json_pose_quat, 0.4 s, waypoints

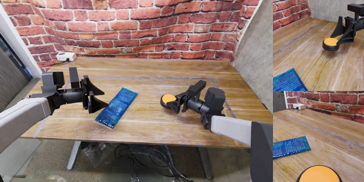R 471 -177 105, 70 68 -21, 69 -72 -4, 65. L 410 152 178, 42 -88 -24, -90 -44 3, 74. Camera 51 -4 616, 69 2 -73, 3 -100 0
{"right": {"position": [0.471, -0.177, 0.105], "rotation": [0.246, -0.725, -0.278, -0.580], "gripper": 0.065}, "left": {"position": [0.410, 0.152, 0.178], "rotation": [0.339, 0.673, -0.409, 0.515], "gripper": 0.074}}

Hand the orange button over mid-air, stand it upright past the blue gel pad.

{"right": {"position": [0.498, -0.227, 0.066], "rotation": [0.170, -0.745, -0.197, -0.614], "gripper": 0.024}, "left": {"position": [0.412, 0.157, 0.177], "rotation": [0.323, 0.681, -0.403, 0.519]}}
